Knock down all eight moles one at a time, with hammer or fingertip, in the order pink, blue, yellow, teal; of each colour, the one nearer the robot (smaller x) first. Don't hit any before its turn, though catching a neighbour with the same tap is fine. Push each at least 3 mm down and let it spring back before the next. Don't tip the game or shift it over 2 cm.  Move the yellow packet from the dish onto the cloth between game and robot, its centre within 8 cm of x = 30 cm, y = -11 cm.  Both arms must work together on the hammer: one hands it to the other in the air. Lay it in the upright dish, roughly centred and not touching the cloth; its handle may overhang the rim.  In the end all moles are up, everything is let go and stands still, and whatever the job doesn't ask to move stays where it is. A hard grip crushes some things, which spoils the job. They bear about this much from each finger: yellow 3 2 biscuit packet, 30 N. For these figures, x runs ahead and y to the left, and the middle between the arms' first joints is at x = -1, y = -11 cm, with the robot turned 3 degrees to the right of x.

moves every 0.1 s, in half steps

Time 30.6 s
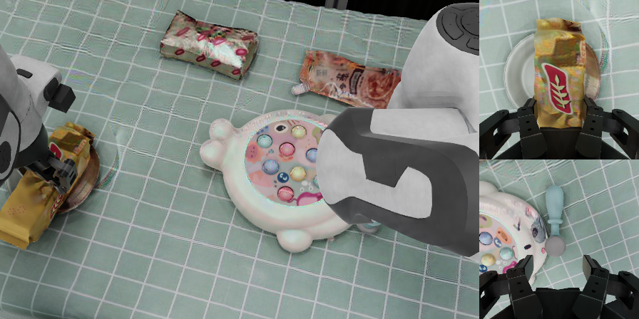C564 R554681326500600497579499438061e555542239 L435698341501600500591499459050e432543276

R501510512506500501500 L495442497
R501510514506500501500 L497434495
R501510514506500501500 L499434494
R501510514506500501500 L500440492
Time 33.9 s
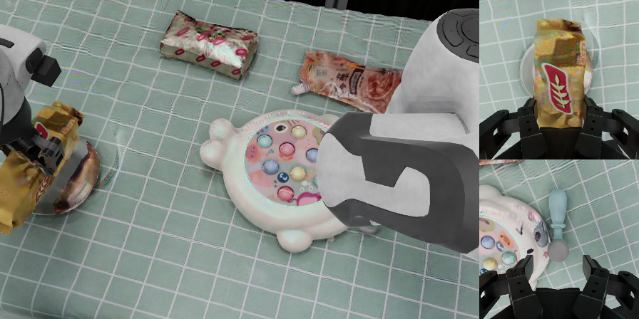C564 R554682328499600500579501438061e555543241 L435684341501600500591499459050e435539260

L503494493
L501496494
L499496496
hold
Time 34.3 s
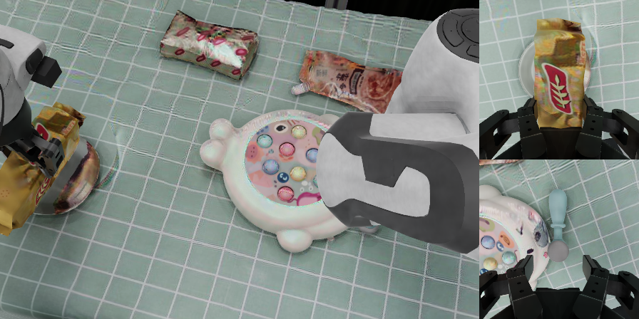C564 R554682328499600500579501438061e555543241 L435684341501600500591499458050e435539259

hold
hold
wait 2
L505502497500504500500
L513502493500508500500
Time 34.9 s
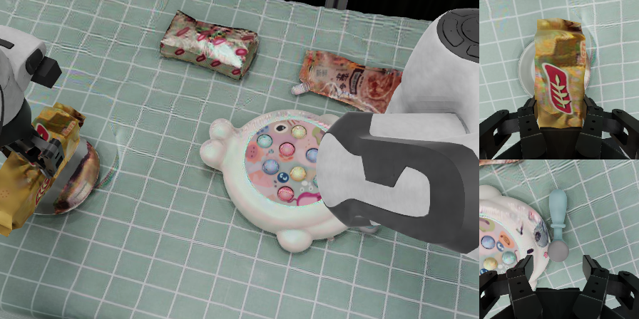C564 R554682328499600500579501438061e555543241 L435684340501600500591499457050e436539259

L531500483500520500500
L548500475500530500500
R500514500 L566498464500538502500
R500526502 L578498457502544502500
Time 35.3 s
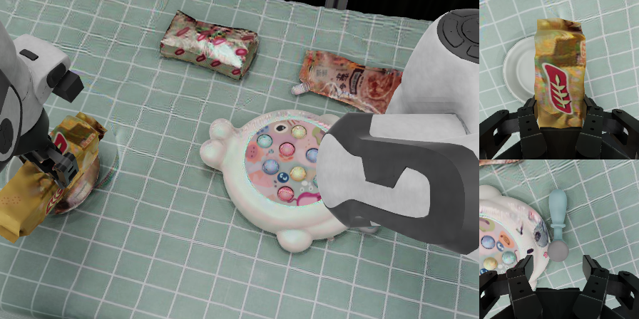C564 R554682328499600500579501438061e555543241 L442684337501600499583499445050e437539257

R500528502 L564496465502534502500
R501540504 L565496463502536500500
R501550506 L567496462502538500500
R502546508 L554498469502532500500
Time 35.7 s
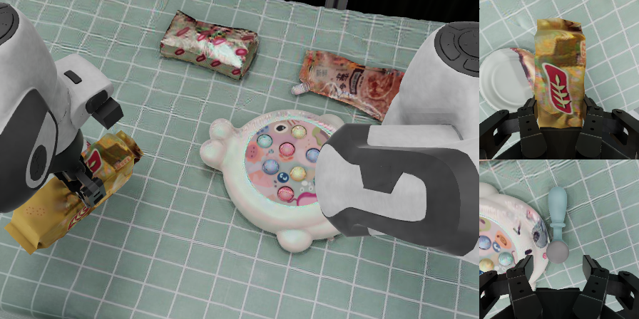C564 R554686327499600501579502438061e555544243 L453684331501600499571498430050e438539252

R502548508 L562498465502536502500
R504546509 L568498464502538502500
R504538509 L557498471502532502500
R506538509 L564498467502534500500
